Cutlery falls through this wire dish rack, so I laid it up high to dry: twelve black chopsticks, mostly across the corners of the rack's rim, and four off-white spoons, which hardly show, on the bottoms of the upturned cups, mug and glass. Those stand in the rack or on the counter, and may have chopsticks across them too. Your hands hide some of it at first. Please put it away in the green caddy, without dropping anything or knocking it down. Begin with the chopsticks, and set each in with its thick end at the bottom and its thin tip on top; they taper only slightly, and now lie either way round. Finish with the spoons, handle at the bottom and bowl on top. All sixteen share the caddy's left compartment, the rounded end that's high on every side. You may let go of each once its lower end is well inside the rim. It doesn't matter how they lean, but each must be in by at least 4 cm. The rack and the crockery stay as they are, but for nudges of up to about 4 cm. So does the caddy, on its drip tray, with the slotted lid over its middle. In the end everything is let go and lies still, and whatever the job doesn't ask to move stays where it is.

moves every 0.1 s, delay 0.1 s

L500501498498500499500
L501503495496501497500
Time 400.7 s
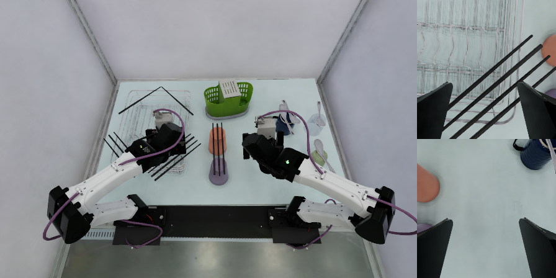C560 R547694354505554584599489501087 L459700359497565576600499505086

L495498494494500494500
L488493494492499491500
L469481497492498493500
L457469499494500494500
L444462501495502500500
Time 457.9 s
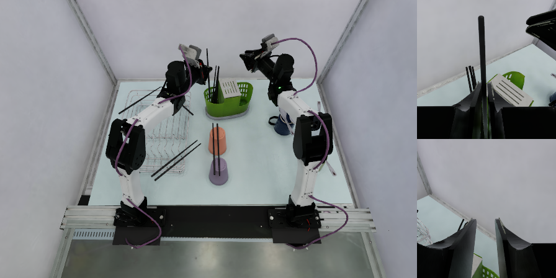C560 R533659443437480575577497564023 L499665431559498581580486442005

R501504502 L509475496510503498496
R501504502 L506481497507502498496
R500504502 L502489498504501498496
R500504502 L499495500
R500503502
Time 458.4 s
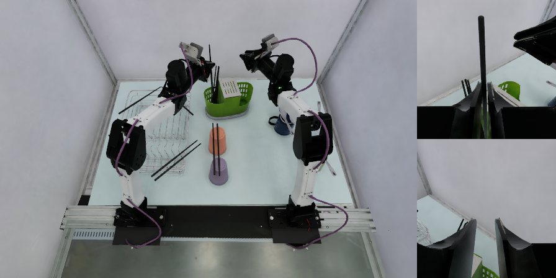C560 R533659443437480575577497564023 L502659430561490579578490438005

hold
L499502500
L499503500
L499502500
L499502500
L499502500
L499502500
L499502500
L499502500
L501508501498500501496
L504514501497501502496
L506527504495501503496
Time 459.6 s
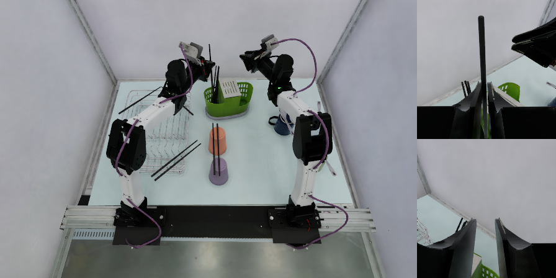C560 R533660444437481575577497564023 L502658430561489578578491438005

L507539508493501503496
L508553512491500505496
L509561513489500505496
L508558511490500505496
L507552508491501504496
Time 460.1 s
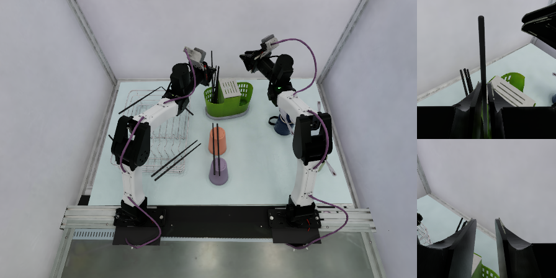C560 R533660444437481575577497564023 L504669433561496579578489439005

L506539505493501503496
L504530503495501503496
L503519501497500502519
L502512500498500501519
L502510499499500501516
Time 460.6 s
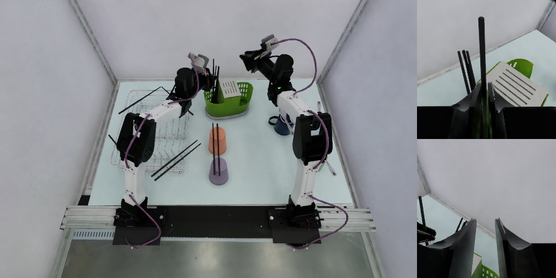C560 R533660444437481575577497564023 L505682435561505579579487440013

L503509499
L503509499
L503510499
L503509499
L501510497498501501500
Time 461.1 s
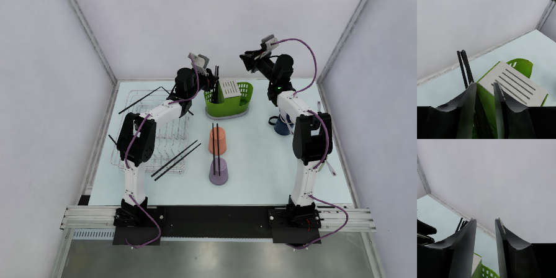C560 R533660444437481575577497564023 L505682435561505579579487439022

L498508495497500502500
L488511483492501505500
L478514472488501508500
L458511454480500512500
L443494441478500514500
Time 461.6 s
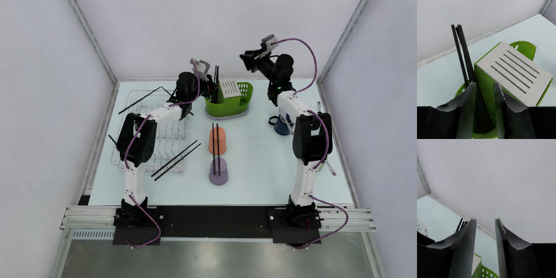C560 R533660444437480575577497564023 L504693430561518577579484441022

L429480434476498514500
L420481431475496515500
L420498427471495516500
L423518422466495517500
L425529418463494516500
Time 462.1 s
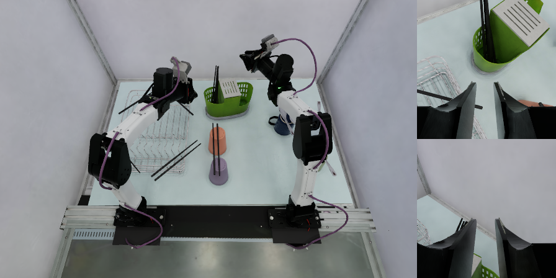C560 R533660444437480575577497564023 L480684410553545572584483449022

L425529415462493516500
L426522414464490513500
L428515413465488512500
L427510418468480509500
L425507423469473507500
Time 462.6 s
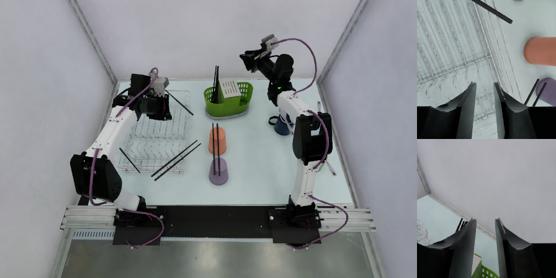C560 R533660444437480575577497564023 L453692385535577553593479469022

L422505432473462505500
L421505437475453503500
L427507443478448502500
L433509446480446501500
L446513452482451501500
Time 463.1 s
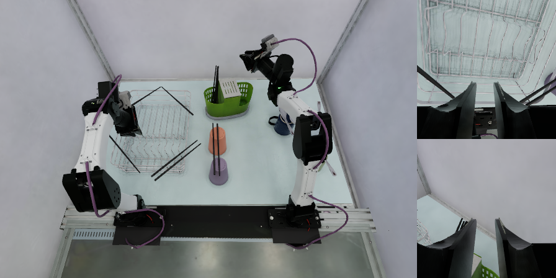C560 R533660444437480575577497564023 L424693366508591540596481523022

L455514458484457501500
L469518468485468500500
L479521475484477498500
L488520482486486497500
L494519485487491497500
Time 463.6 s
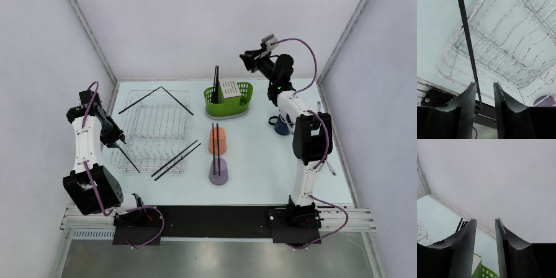C560 R533660444437481575577497564024 L410698358493596528578488561022

L497512485490494498500
L498505485493496499500
L498503485494496499500
L499502485494497499500
L499502485494497500500
L499502485494497499500
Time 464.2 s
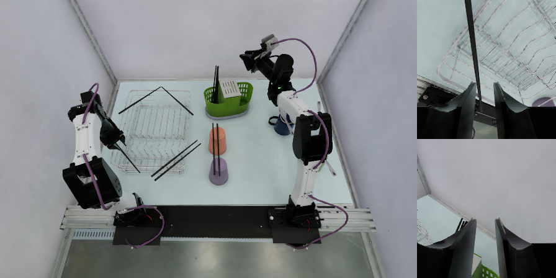C560 R533660444437481575577497564024 L409702358494598521575490566022

L499502487495497500500
L499502490496498500500
L500501494
L500500498
hold
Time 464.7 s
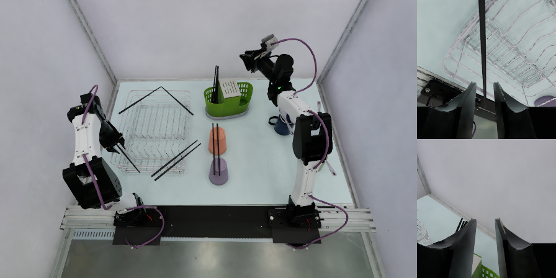C560 R533660444437481575577497564024 L408703354494599516573493568022

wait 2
L499505501498500499500
L499511501495499498500
L499522502491499496500
L499530502487500494500
L499530501487500494500
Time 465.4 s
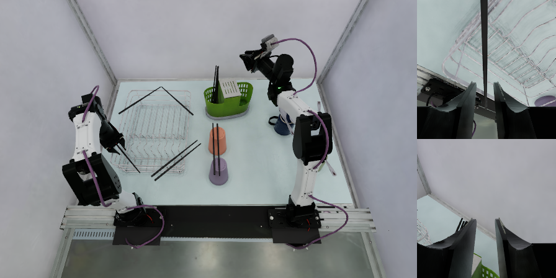C560 R533660444437481575577497564024 L408706354496599510572496569022

L500525501489500495500
L500515501494500497500
L501509502497501498500
L501505502
L500503502
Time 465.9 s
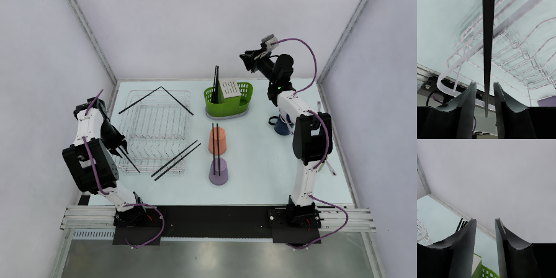C560 R533660444437481575577497564024 L408713354501600498572501569022

L500503502499501499478
L501503502499501499478
L500503502499501499487
L500503503500501499495
L500503503500501499495
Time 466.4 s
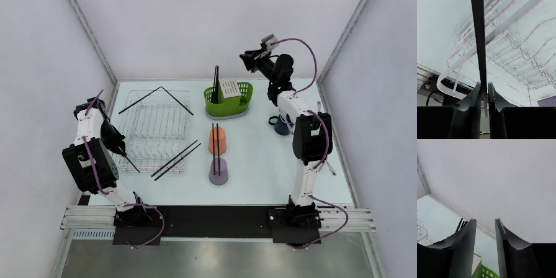C560 R533660444437481575577497564024 L408714354501600498572501569006

L501503502500500499495
R502500501498502504500 L501500502501500500495
R503499503495505508500 L501497502502500500495
R498499499489509517500 L499482501509500504495
R492499494484513525500 L497466500515500508495
R479501479478516535500 L506443504525502514495
R471499466475519543500 L516425507532504520495
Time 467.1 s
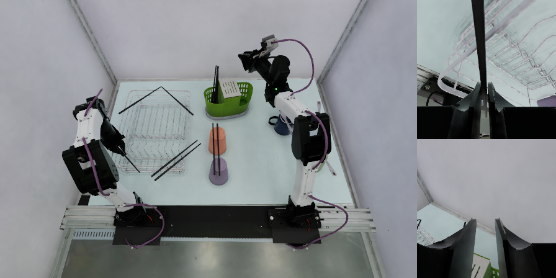C560 R532660445444480580580510559024 L408712354500600500572500569006

R463495452474521549500 L534415523537500517495
R461492444475522553500 L548413539539497511495
R463498439477522552511 L534432563534477499495
R467506437477522549511 L515453579529459488495
R470511436479521543508 L495474591527445478495
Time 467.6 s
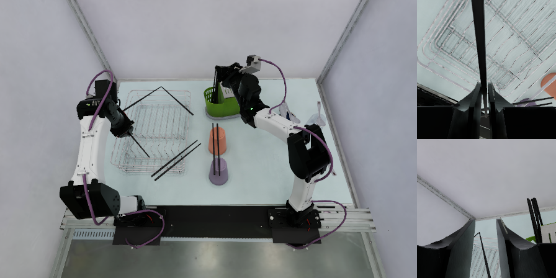C560 R507661422469486594566569531030 L422684366485590542573481566006

R472513435481521539500 L486485597527440474495
R466509434485517532500 L491481593533443469495
R461507435489514527500 L496469591540445467495
R450508454493509519500 L515455578544459465495
R441506473497506515500 L532448568545471464495
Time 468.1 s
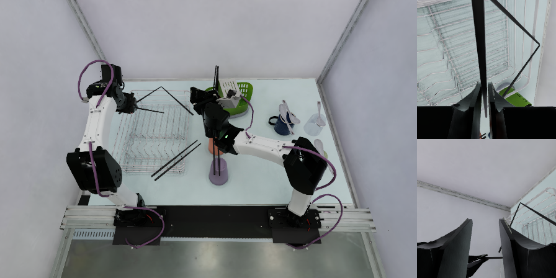C560 R484662393484496599534593510034 L420685396480584551510450586006

R441512502499505509500 L546452541539491468495
R447525519500505503500 L556449519536507473495
R463525527500505501500 L546445503531515483495
R475516527501504502500 L534442496528517490495
R489506521502504502500 L523448498523514496495
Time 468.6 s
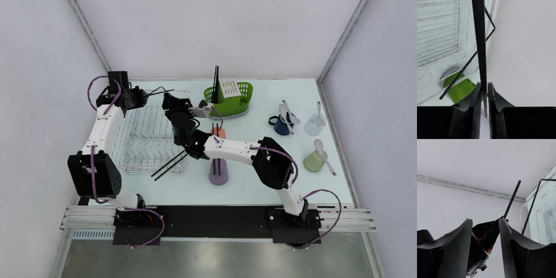C560 R461666392487494599525597509034 L432681406497569572481429567006

R498500518502504502500 L517462498517512499495
R504502514501504501500 L513471499513509500495
R506505512501503500500 L510474499511506500495
R505509510 L508475498510505501495
R504510509 L506474498510504501495
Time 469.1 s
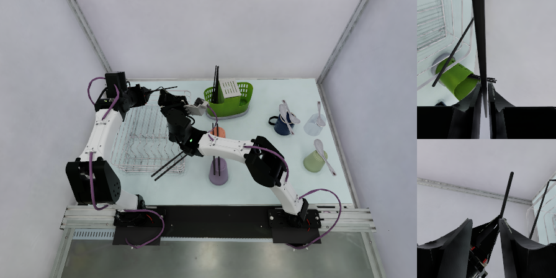C560 R458664394489492599521597510034 L436676406506562578484423562006

R503511509500502498500 L506474498510504501495
R503512509499502497500 L505476498509503501495
R503511508499502497500 L504483499507502500495
R502508505 L502493500503501500495
R501504502
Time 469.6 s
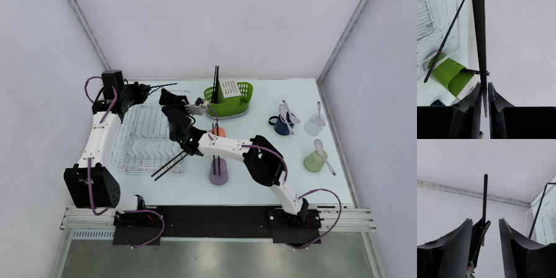C560 R459665396491492599521597510034 L437669406507555583486418555006

L500505501
L500505501
L500505501
L500505501
L500505501
L499505501
L499505501
L500504501
L500503500
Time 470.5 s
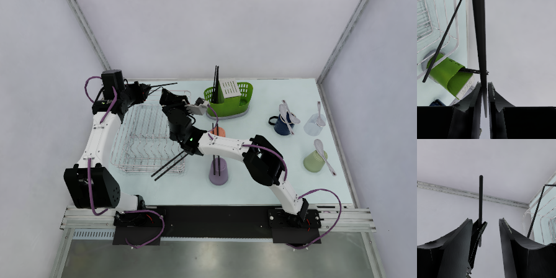C560 R459666397491492599522597510034 L437669406508554584486417555006

hold
hold
hold
hold
hold
